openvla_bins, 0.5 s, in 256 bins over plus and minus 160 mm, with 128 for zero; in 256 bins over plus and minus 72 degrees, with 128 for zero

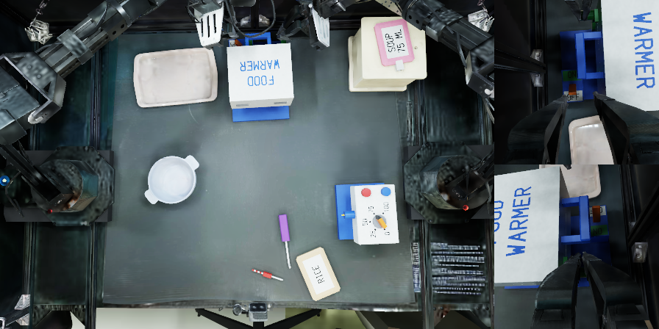R 78 -301 758, -76 19 63, -6 -97 22, 0. L -31 -305 732, 50 2 87, 5 100 -6, 25. Camera 871, -2 -7 -100

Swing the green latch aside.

129 128 129 128 128 128 0 128 128 128 128 128 128 97
